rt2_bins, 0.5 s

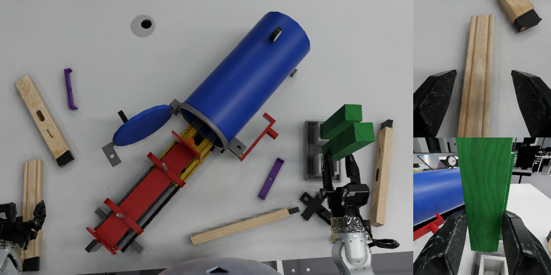R 241 -237 149, 100 -1 -2, -1 -100 -1, 30. L 175 379 51, 71 7 -70, 9 -100 0, 54. Camera 123 12 839, 23 -1 -97, -4 -100 0

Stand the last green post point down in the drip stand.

0 125 121 117 128 129 121 208 128 128 128 128 128 128 83
